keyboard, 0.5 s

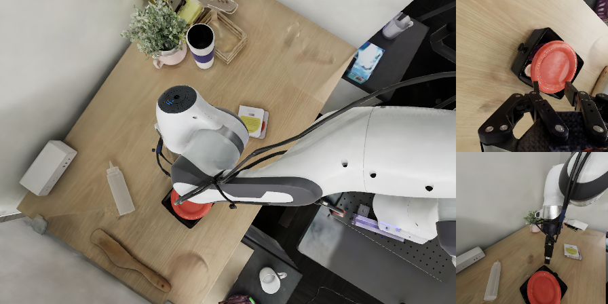R -105 737 -7, -5 92 -40, -12 -40 -91, 45. Camera 902, 0 100 8, 100 0 0

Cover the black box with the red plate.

esc
